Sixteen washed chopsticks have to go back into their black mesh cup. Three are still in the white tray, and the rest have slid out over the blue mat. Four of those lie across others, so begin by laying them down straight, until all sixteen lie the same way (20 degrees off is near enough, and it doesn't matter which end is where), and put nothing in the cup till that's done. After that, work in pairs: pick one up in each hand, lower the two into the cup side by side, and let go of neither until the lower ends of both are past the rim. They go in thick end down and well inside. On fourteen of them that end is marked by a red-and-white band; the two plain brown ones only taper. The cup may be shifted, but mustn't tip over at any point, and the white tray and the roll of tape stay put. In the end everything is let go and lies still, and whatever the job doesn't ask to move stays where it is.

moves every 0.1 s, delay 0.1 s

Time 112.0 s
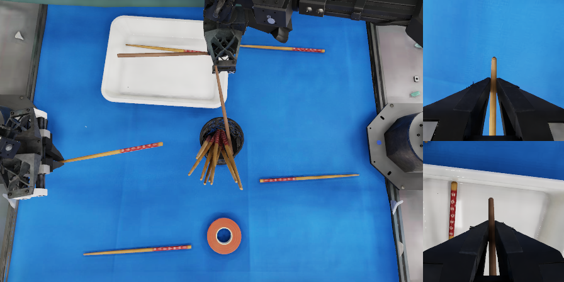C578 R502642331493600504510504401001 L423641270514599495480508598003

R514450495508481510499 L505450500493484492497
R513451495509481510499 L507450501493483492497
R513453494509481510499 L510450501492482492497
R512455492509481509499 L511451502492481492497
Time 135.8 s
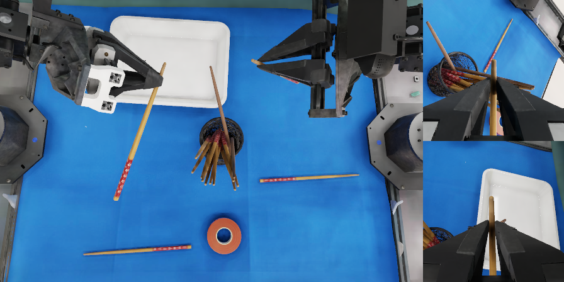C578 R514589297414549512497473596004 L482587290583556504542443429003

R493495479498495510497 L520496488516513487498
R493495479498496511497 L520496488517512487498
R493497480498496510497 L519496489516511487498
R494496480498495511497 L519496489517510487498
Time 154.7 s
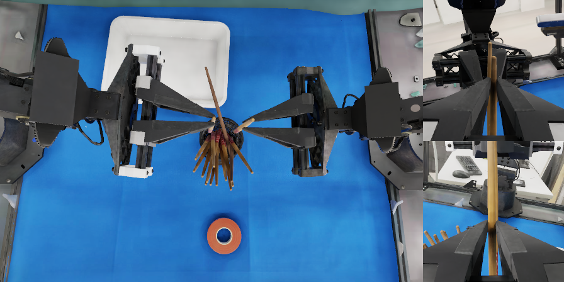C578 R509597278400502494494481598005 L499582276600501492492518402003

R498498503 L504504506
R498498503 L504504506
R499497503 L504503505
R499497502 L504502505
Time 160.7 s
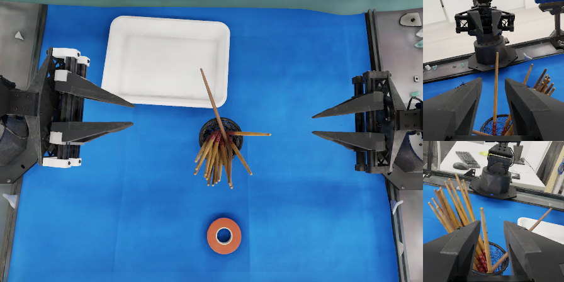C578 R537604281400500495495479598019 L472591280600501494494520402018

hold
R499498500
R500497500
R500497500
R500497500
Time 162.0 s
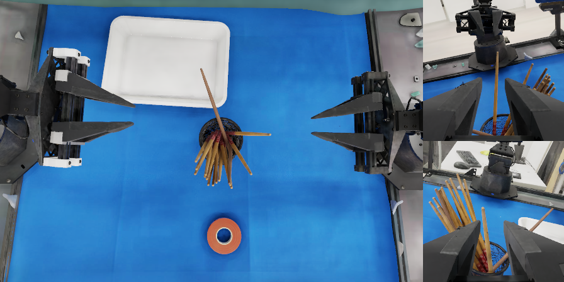C578 R537604281400500495495479598019 L472591280600501495494520402018

hold
hold
hold
hold
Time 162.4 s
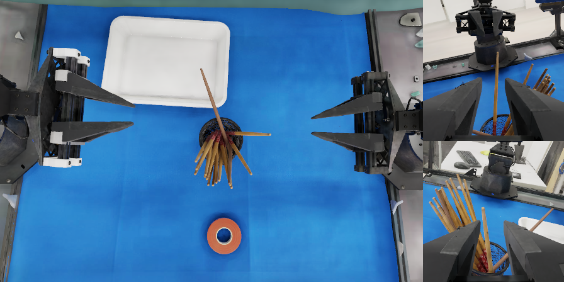C578 R537604281400500495495479598019 L472591280600501495495520402018

done
